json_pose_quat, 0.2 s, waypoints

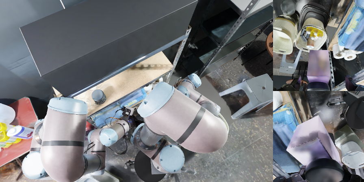R 319 -275 21, -16 62 -77, -97 -25 0, 72. L 255 -182 32, 50 -56 -66, 75 66 1, 88. Camera 14 -145 1057, 36 -2 -93, -5 -100 0
{"right": {"position": [0.319, -0.275, 0.021], "rotation": [0.209, -0.743, 0.576, 0.269], "gripper": 0.072}, "left": {"position": [0.255, -0.182, 0.032], "rotation": [0.380, 0.379, 0.827, -0.166], "gripper": 0.088}}

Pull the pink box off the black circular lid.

{"right": {"rotation": [0.209, -0.743, 0.577, 0.269], "gripper": 0.032}, "left": {"position": [0.256, -0.186, 0.029], "rotation": [0.381, 0.379, 0.826, -0.169]}}
